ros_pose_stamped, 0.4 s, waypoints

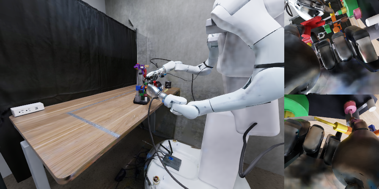R 467 -14 136, 0 51 -86, -99 -14 -8, 29, tips -23 -141 244, -21 -181 244, -5 -143 145, 21 -137 143, 37 -147 131. L 351 81 186, 26 -93 26, 95 19 -26, 13, tips -39 156 227, -40 181 227, -20 155 132, 0 156 130, 15 166 116. Camera 20 779 294, 52 -82 -26, -84 -54 0
right_pose: {position: {x: 0.4667, y: -0.0137, z: 0.1360}, orientation: {x: -0.735, y: 0.625, z: 0.170, w: 0.200}}
right_gripper: {position: 0.0291}
right_thumb: {thumb_x: -0.0231, thumb_y: -0.1414, thumb_z: 0.2441}
right_index: {index_x: -0.0215, index_y: -0.1806, index_z: 0.2443}
right_middle: {middle_x: -0.0051, middle_y: -0.1426, middle_z: 0.1447}
right_ring: {ring_x: 0.0206, ring_y: -0.1375, ring_z: 0.1433}
right_little: {little_x: 0.0367, little_y: -0.1474, little_z: 0.1311}
left_pose: {position: {x: 0.3507, y: 0.0812, z: 0.1859}, orientation: {x: 0.300, y: 0.530, z: -0.560, w: 0.562}}
left_gripper: {position: 0.0125}
left_thumb: {thumb_x: -0.0391, thumb_y: 0.1556, thumb_z: 0.2268}
left_index: {index_x: -0.0403, index_y: 0.1806, index_z: 0.2265}
left_middle: {middle_x: -0.0198, middle_y: 0.1547, middle_z: 0.1324}
left_ring: {ring_x: 0.0002, ring_y: 0.1558, ring_z: 0.1303}
left_little: {little_x: 0.0147, little_y: 0.1659, little_z: 0.1158}

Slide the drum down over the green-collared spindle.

right_pose: {position: {x: 0.4690, y: -0.0340, z: 0.1652}, orientation: {x: -0.734, y: 0.627, z: 0.166, w: 0.200}}
right_gripper: {position: 0.0321}
right_thumb: {thumb_x: -0.0228, thumb_y: -0.1421, thumb_z: 0.2439}
right_index: {index_x: -0.0213, index_y: -0.1799, index_z: 0.2441}
right_middle: {middle_x: -0.0050, middle_y: -0.1424, middle_z: 0.1449}
right_ring: {ring_x: 0.0205, ring_y: -0.1376, ring_z: 0.1432}
right_little: {little_x: 0.0366, little_y: -0.1475, little_z: 0.1310}
left_pose: {position: {x: 0.3508, y: 0.0813, z: 0.1857}, orientation: {x: 0.300, y: 0.530, z: -0.559, w: 0.562}}
left_gripper: {position: 0.0000}
left_thumb: {thumb_x: -0.0392, thumb_y: 0.1555, thumb_z: 0.2268}
left_ring: {ring_x: 0.0002, ring_y: 0.1557, ring_z: 0.1303}
